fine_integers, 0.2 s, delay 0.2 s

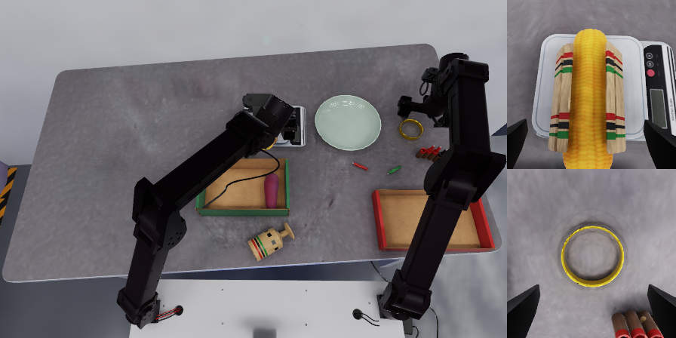R 488 -463 78, 14 -5 -99, -31 -95 0, 85. L 463 -11 128, 62 -2 -79, -4 -100 -1, 86. Camera 0 -14 878, 41 4 -91, -2 -100 -5
48757,-46284,7780,30683,-4946,2333,8492,46305,-1053,12806,29610,-609,10268,8647

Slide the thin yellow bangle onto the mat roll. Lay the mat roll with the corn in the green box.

49981,-46678,3310,30804,-4967,1696,8680,49011,-1038,9764,29412,-732,10226,8721
